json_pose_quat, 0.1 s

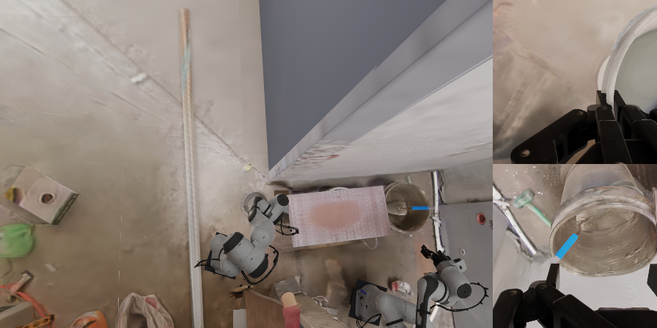R 351 -531 519, 51 -1 -86, -1 100 -2, 89. L 274 329 183, -20 4 -98, 52 85 -7, 9. Camera 94 665 2283, 20 -6 -98, 31 -94 12
{"right": {"position": [0.351, -0.531, 0.519], "rotation": [0.264, -0.006, 0.964, -0.009], "gripper": 0.089}, "left": {"position": [0.274, 0.329, 0.183], "rotation": [0.102, -0.275, -0.956, 0.007], "gripper": 0.009}}

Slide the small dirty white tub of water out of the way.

{"left": {"position": [0.238, 0.295, 0.201], "rotation": [0.101, -0.335, -0.936, 0.023], "gripper": 0.000}}
